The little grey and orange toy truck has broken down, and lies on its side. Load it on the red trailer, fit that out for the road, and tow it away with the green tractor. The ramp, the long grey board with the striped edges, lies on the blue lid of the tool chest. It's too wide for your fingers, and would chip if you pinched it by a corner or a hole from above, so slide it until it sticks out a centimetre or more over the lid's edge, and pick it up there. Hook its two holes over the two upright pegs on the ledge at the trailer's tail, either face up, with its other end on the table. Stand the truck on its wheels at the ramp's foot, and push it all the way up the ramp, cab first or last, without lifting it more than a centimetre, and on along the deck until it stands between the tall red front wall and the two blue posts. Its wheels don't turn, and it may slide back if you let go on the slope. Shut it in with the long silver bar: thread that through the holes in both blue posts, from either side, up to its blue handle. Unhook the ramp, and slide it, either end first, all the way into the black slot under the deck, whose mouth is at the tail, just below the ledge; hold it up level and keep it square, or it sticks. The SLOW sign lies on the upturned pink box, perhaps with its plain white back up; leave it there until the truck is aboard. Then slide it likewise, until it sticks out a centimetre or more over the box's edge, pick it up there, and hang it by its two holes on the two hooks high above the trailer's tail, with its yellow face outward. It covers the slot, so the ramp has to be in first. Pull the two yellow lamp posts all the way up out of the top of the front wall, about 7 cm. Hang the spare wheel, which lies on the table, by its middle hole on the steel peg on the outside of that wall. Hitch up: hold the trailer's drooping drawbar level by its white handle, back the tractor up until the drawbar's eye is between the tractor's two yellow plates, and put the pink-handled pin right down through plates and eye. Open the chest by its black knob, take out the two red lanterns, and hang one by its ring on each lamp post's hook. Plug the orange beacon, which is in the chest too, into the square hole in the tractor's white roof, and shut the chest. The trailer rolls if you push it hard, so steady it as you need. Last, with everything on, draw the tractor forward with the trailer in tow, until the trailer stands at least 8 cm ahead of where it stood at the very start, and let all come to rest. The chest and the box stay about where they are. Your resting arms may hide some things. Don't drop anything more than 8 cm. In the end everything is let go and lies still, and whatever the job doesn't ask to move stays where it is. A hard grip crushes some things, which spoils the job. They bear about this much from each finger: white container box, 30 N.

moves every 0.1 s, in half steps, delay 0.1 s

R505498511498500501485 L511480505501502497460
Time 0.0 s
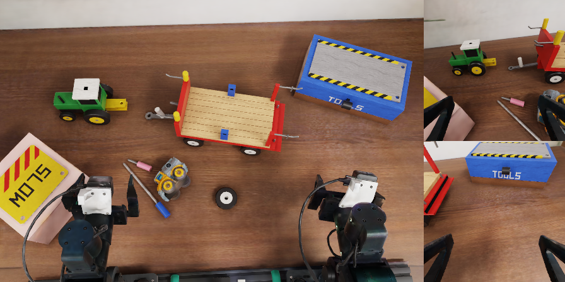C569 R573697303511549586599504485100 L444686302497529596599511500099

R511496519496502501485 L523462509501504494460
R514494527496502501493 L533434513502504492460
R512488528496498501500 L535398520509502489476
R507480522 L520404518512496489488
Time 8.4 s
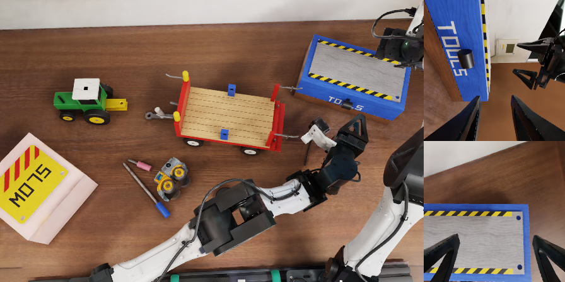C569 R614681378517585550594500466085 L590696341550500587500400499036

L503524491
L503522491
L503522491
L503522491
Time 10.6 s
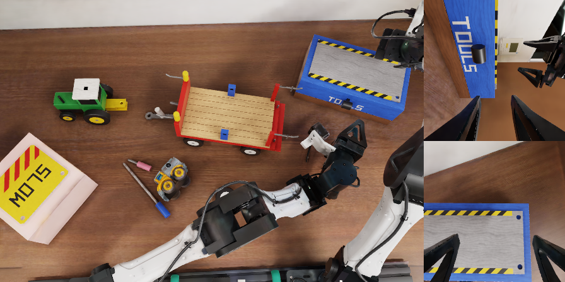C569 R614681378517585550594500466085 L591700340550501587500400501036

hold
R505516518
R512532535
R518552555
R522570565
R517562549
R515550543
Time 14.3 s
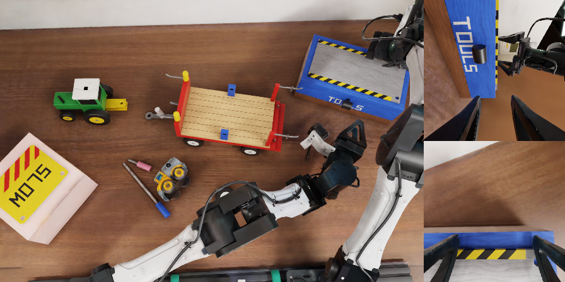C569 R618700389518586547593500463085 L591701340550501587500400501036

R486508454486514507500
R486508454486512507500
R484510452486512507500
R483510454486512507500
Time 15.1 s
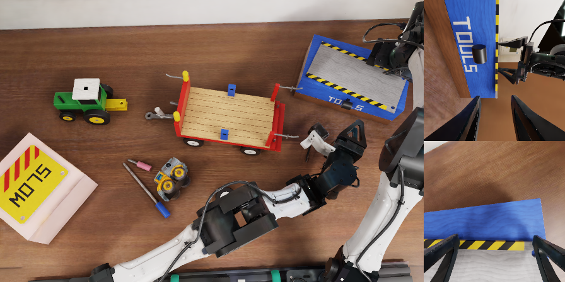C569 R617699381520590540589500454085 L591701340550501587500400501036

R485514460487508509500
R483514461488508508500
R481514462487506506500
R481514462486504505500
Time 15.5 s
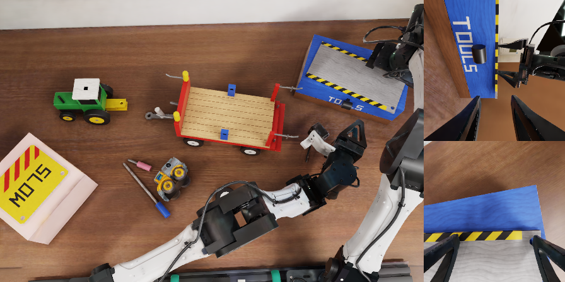C569 R616699378520591537586502449085 L591700340550501587500400501036

R485512467486504505500
R487512470489502505500
R486512473489502505500
R488514475491502504500
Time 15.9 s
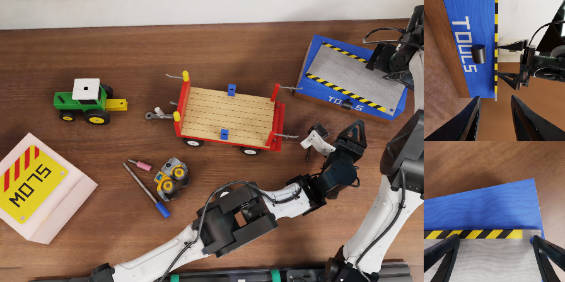C569 R616699376520592535586501449085 L591700340550501587500400501036

R486512476491502504500
R486512476491502504500
R487514477491502504500
R487514477491502504500
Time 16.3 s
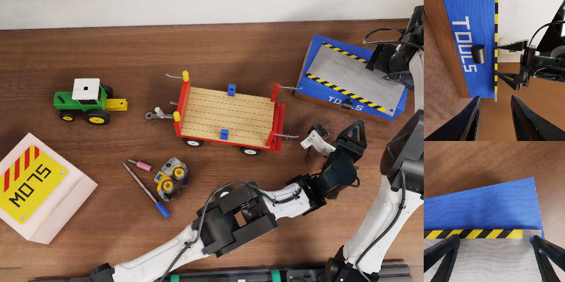C569 R616699376520592535586501448085 L591700340550501587500400501036

R490504490497502502500
R494496502503500501500
R494486502
R493476505503500501500
R492462503
R494450502
R491442497507500500500
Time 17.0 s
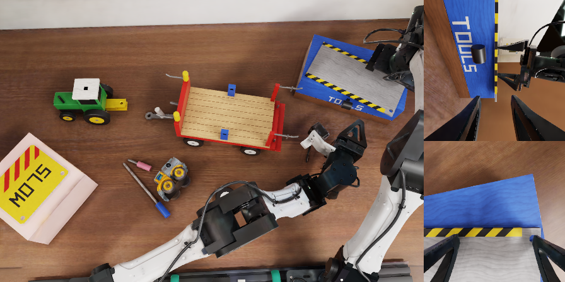C569 R615699374519593533585501448085 L591700340550501587500400501036

R490436492509500499500
R481424469509500499500
R474408448511498498500
R470394438512498497500
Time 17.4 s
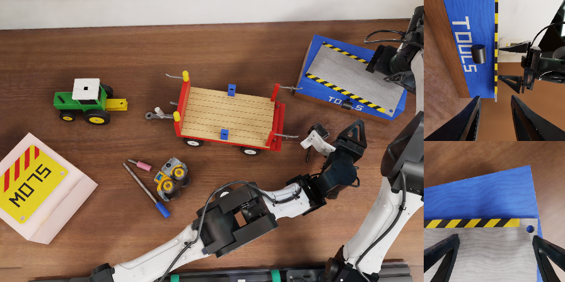C569 R614697371518593531585501447085 L591700340550501587500400501036

R471392440512498497500
R478418461511498498500
R484446480509498499500
R487466492506498498500
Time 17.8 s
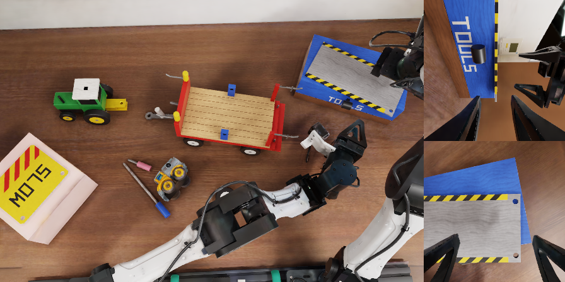C569 R612687363519592534585501447085 L591700340550501587500400501036

R488470493
R489466498506498498500
R489466498506498498500
R489466498506498498500
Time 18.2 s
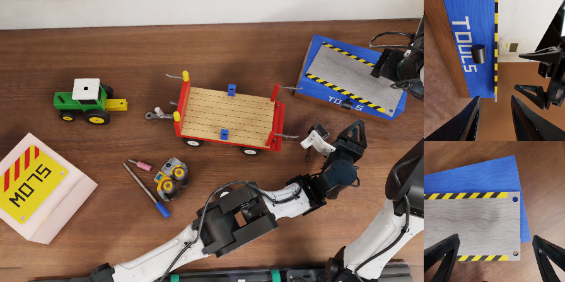C569 R611687362519592533585501447085 L591700340550501587500400501036

R490472500506498498500
R493484500
R496498501
R498506501
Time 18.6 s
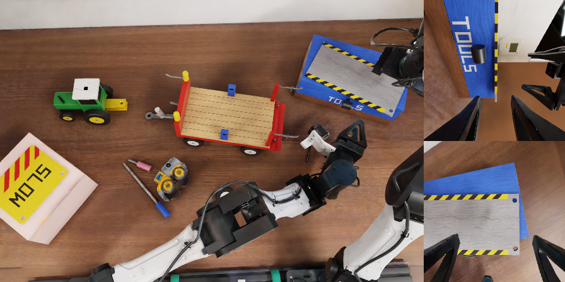C569 R610682362520591537585502448085 L591700340550501587500400501036

R500506500
R500506500
R500506500
R500506500
R500506500
R500506500
R500506500
R500506500
R500506500
R500504500
R500506500
R500504500
R500504500
hold
R495516525
R491526550
R486536575502500499500
R488530586
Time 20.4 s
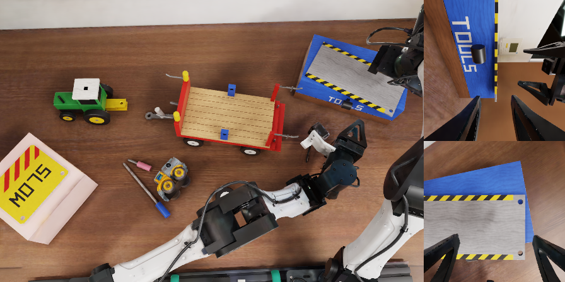C569 R608688367518592534586502449085 L591700340550501587500400501036

R494518584505502494500
R499510580507502493500
R501508569507504493500
R502510564505504494500
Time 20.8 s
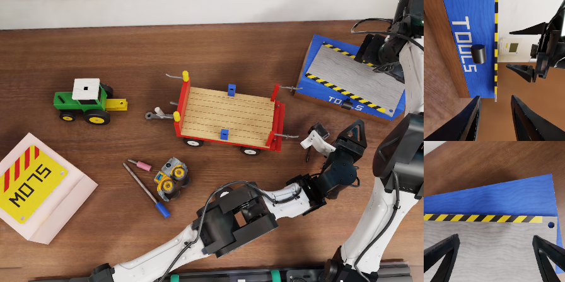C569 R606693380518592536587502450085 L591700340550501587500400501036

R505502543505504494500
R507502539505504494500
R506498537505504494500
R506496534505504494500
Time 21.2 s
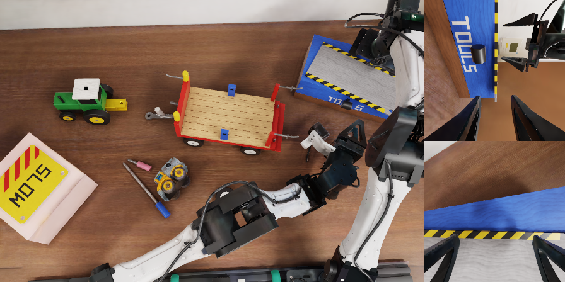C569 R605695384519592536587501450085 L591700340550501587500400501036

R504506527504502495500
R506508523504502495500
R507506522504504495500
R509500520507504495500
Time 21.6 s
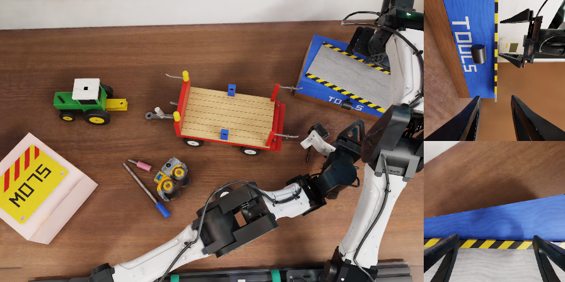C569 R604698387519592535587501450085 L591700340550501587500400501036

R510500518507504495500
R508504516507502495500
R507512510
R505520504
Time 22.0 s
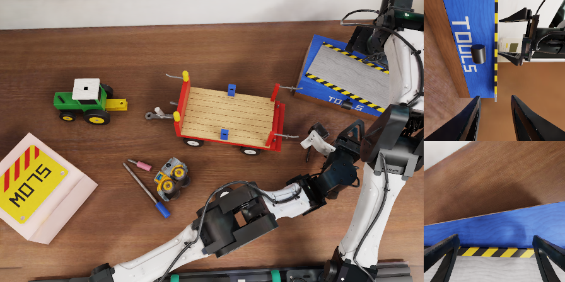C569 R605699389520590538587502450085 L591700340550501587500400501036

R506512501
R507504503
R506504501
R506504501
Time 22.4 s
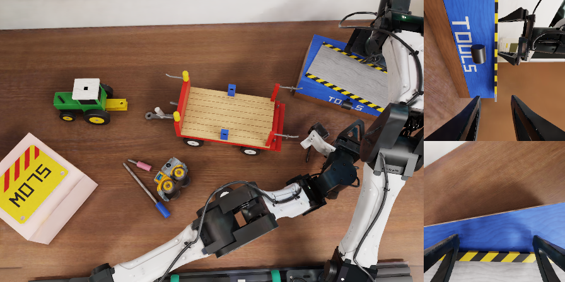C569 R605700389521590538586501450085 L591700340550501587500400501036

R506504501
R506504501
R504504499
R504504499
R503504498
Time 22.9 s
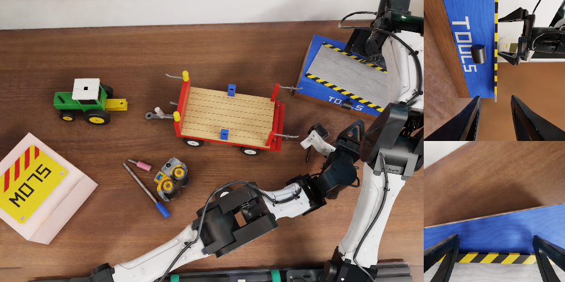C569 R605700390521590538586501450085 L591700340550501587500400501036

R503504498
R503504498
R499504491497502502500
R495504482492502503500
R490504475491502504500
R487504470489502505500
R484502465488502508500
R481502465488500508500
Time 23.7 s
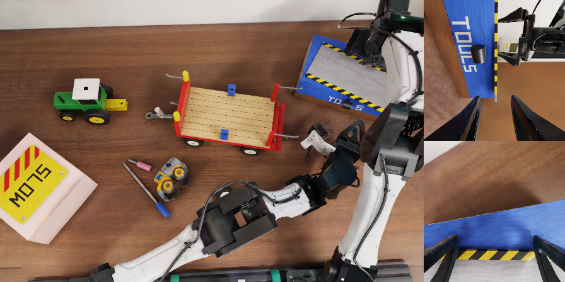C569 R604700388521591536586500449085 L591700340550501587500400501036

R482502474490500507500
R482504474490500507500
R480504475492498506500
R479504473490498507500
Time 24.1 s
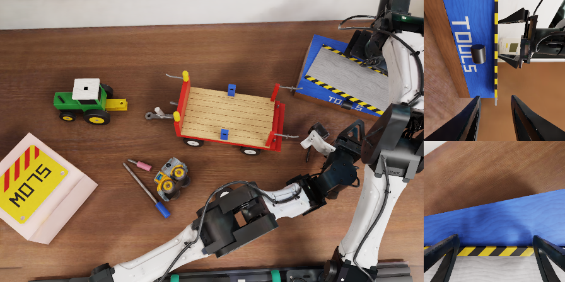C569 R604700385521592533585500448085 L591700340550501587500400501036

R478504474490498507500
R478506474490498507500
R476506473490498507500
R477506477492498506500
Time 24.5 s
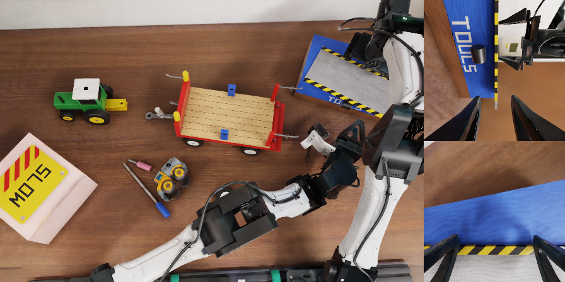C569 R603700383520593532585500448085 L591700340550501587500400501036

R479506483492498506500
R481506486493496505500
R482506488493496505500
R481506486493496505500
R482506488493496505500
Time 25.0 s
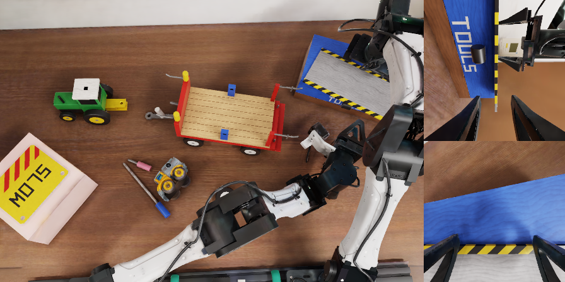C569 R603700382520593531585499447085 L591700340550501587500400501036

R483506490493496505500
R487506495
R491502501
R495502503
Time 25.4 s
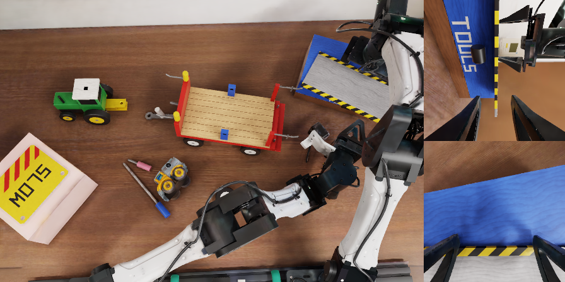C569 R601700380518594528586499448085 L591700340550501587500400501036

R495502503
R502496513506498498500
R508490526512500497500
R509482523511498495500
R511472524513500494500
R514456520510500493500
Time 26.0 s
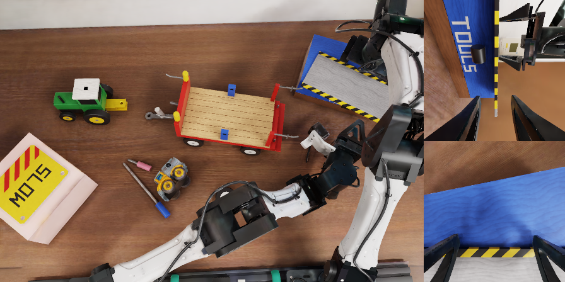C569 R600700381517594529586500449085 L591700340550501587500400501036

R517442518510502493500
R515432511513502494500
R515434504514502493500
R510424479513502494500
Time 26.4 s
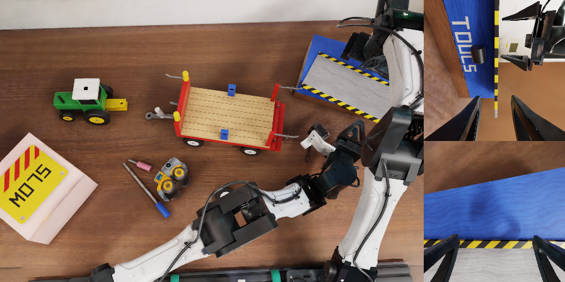C569 R599697380516595528586500449085 L591700340550501587500400501036

R504402456513502494500
R501378448518502490500
R501368448520502491500
R507398471518502490500
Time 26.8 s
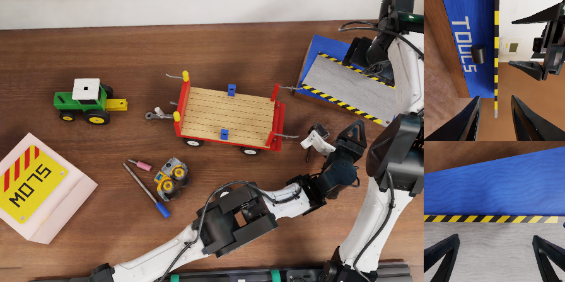C569 R597688370516595528587500450085 L591700340550501587500400501036

R515432490516504492500
R517460503512504492500
R519468506510504493500
R520460511512504492500
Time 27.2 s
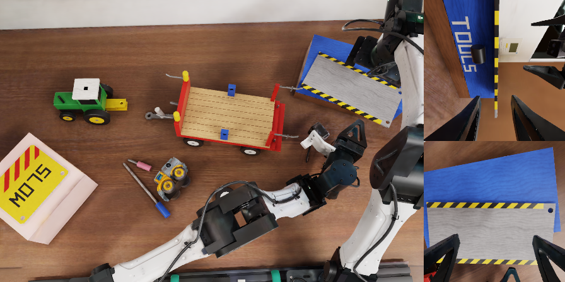C569 R596684368516594529587501450085 L591700340550501587500400501036

R520460511512504492500
R520462511512504492500
R517462510512504492500
R516466509510502493500
R512474507509502496500
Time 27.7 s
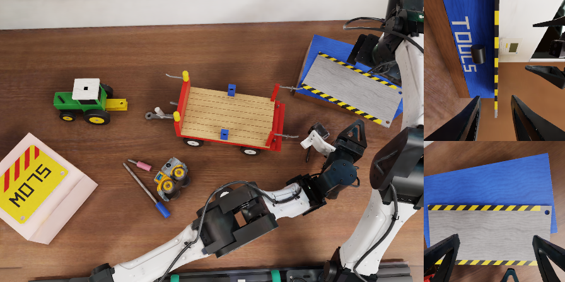C569 R597681369518593531586500450085 L591700340550501587500400501036

R509484503506502498500
R504496499
R501504497
R499506498
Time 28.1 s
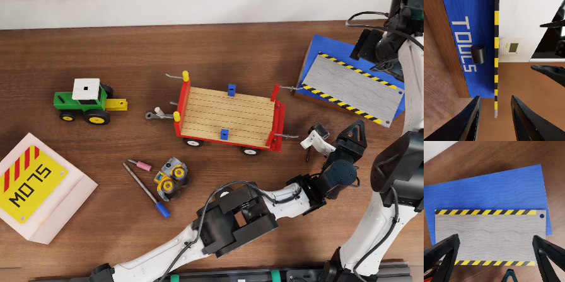C569 R598679370520592534586501449085 L591700340550501587500400501036

R499506498
R499506498
R499506498
R499506498
R499506498
R499506498
R499506498
R499506498
R499506498
R499506498
R499506498
R499506498 L509500506500500500520
R499504498 L520498511500500500520
L524496517501498497509
L522504519
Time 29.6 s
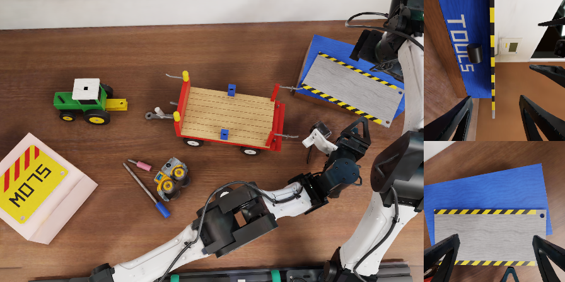C569 R598679369519592534586500449085 L593695341550498587498400499056

L515536519
L511562519494498509500
L507566522494498509500
L507554522497500507500
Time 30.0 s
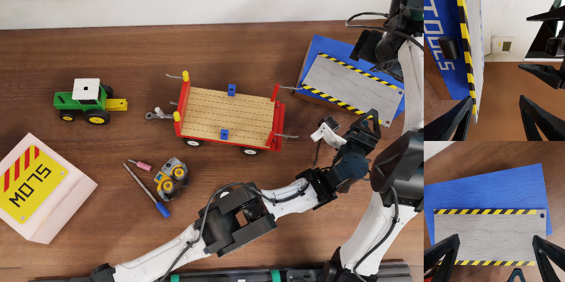C569 R598679369519592534586500449085 L596693342550498587497400499056

L507546522
L507548524496498505500
L505552528496498505500
L503554529496498505500
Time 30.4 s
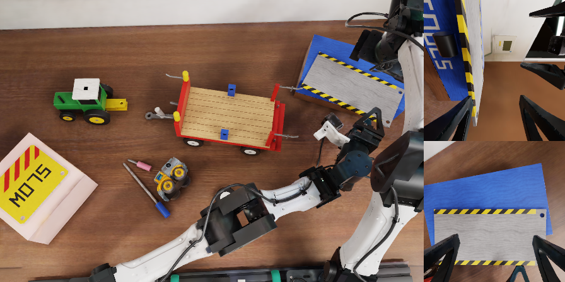C569 R598679369519592534586500449085 L598693343549497587497400499056

L501554530496500505500
L501554530496500505500
L503552532496500505500
L503552532496500505500
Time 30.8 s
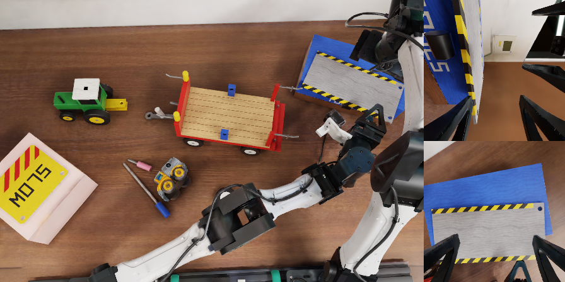C569 R598679369519592534586500449085 L599693346549497587496400499056

L498554526496500505500
L496554519496500505500
L494556516495498506500
L494554516495498506500
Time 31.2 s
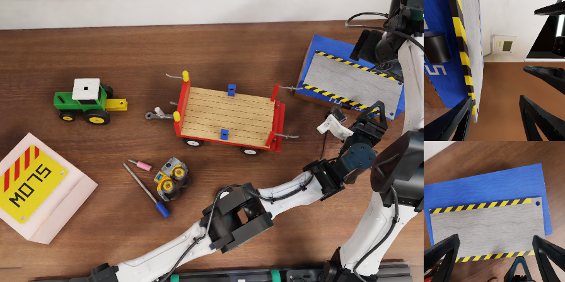C569 R598679369519592534586500449085 L600693347550497587497400499056

L494554516496498505460
L493554515496498505460
L493550512496498505465
L496532508498500504484
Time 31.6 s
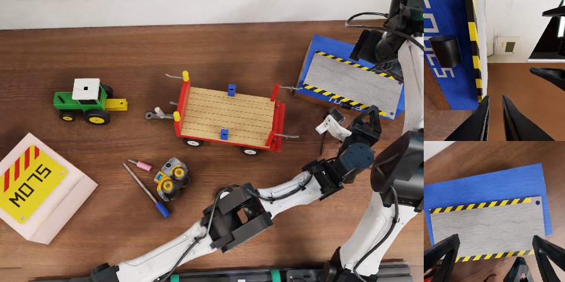C569 R598679369519592534586501449085 L600698349549499587499400500002

L499510503
hold
hold
L498506501
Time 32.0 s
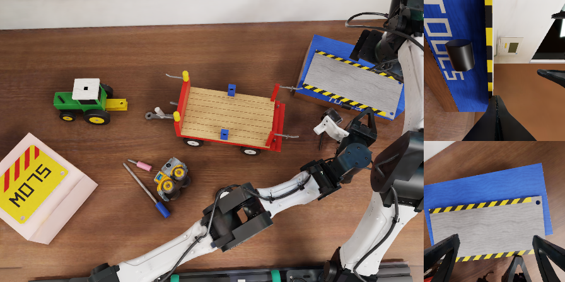C569 R598679369519592534586501449085 L600699349549499587499400500000

L498506501
L500506500
L500506500
L498506501
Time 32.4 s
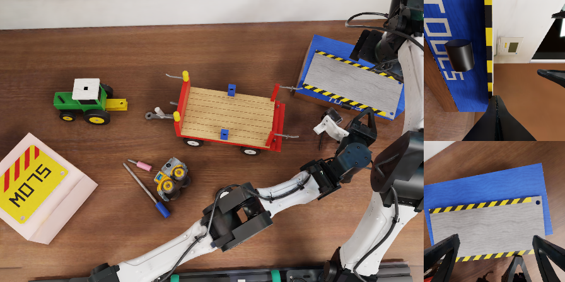C569 R598679369519592534586501449085 L600699349549499587499400500000

L500506500
L498506501
L500506500
L498506501
L498504501
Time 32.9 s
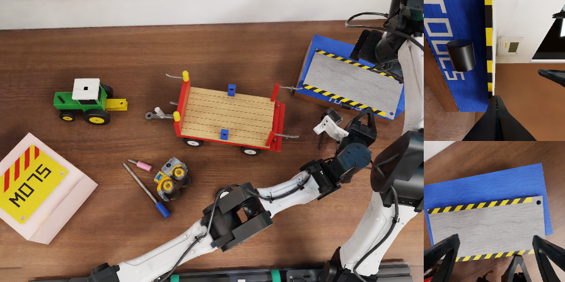C569 R598679369519592534586501449085 L600699349549499587499400500000

hold
hold
hold
L500500500500500500540
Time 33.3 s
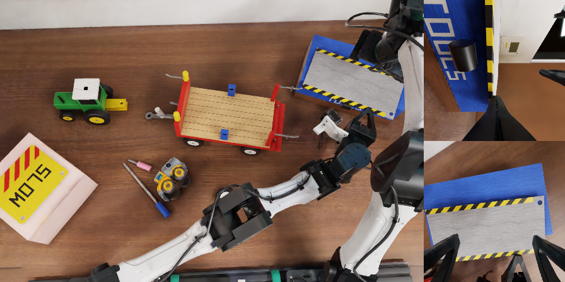C569 R598679369519592534586501449085 L600699349549499587499400500000

L500500500500500500540
L500500500500500500538
L499504498498500501517
L499502498498500501508
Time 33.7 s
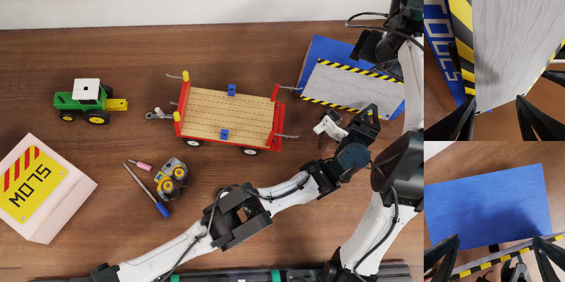C569 R598679369519592534586501449085 L599699349549499587499400500055

hold
hold
L501496497
L498494489
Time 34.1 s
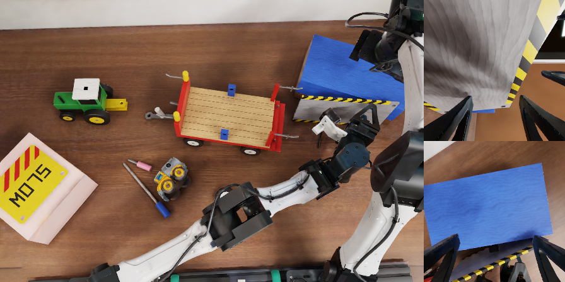C569 R598679369519592534586501449085 L599701350549500587500400500055

L492490481
L490478471
L491440465505500489500
L492404464509500484500
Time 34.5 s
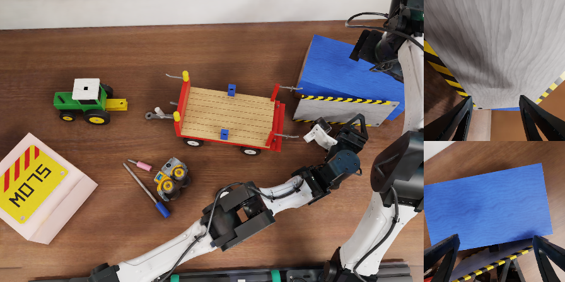C569 R598679369519592534586501449085 L595712347549506587506400504055

L496408462507500485500
L501418458507500488500
L508424466507500488500
L509426470507500488500
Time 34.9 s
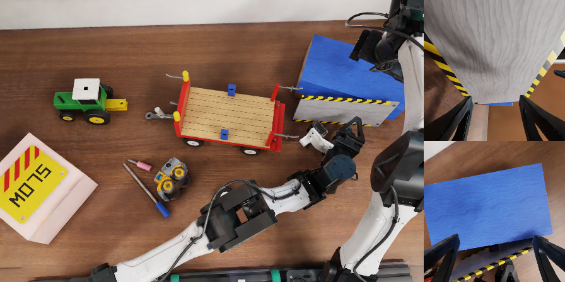C569 R598679369519592534586501449085 L592710344549506587505400504055

L505424472507500488500
L502420472508500487500
L504416471507500485500
L507418468508500487500
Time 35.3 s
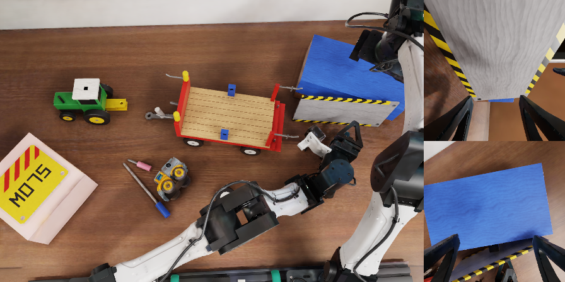C569 R598679369519592534586501449085 L591710342549506587505400504055

L510420472507500488500
L511424478507500488500
L513424484507500488500
L513424487508500487500
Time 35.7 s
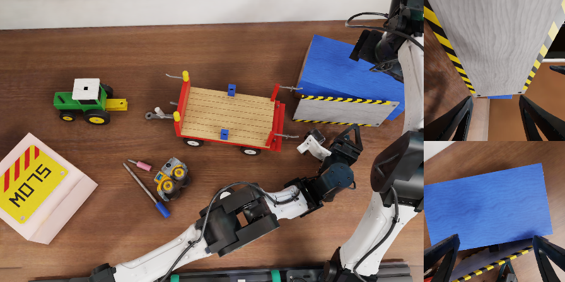C569 R598679369519592534586501449085 L590710340549506587505400504055

L513424487508500487500
L513424487508500487500
L513434487505502489500
L508454490504502492500
